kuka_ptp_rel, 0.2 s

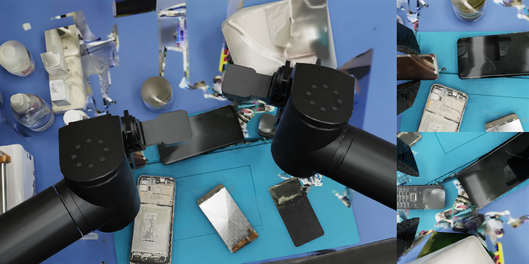R joints -19 -22 55 -94 39 75 63, 333 -158 52, 0 1 -100, 91 -42 0, 66. L joints -29 33 -74 -102 -30 67 -60, 317 146 54, 2 1 -100, -100 -5 -2, 40. Camera 162 34 993, 19 -3 -98, -18 -98 0

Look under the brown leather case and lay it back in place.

R: GRIP(64.6)
L: PTP_REL {A1 0.90, A2 2.61, A3 -0.85, A4 -5.45, A5 -1.27, A6 3.01, A7 -0.89}
L: GRIP(27.0)
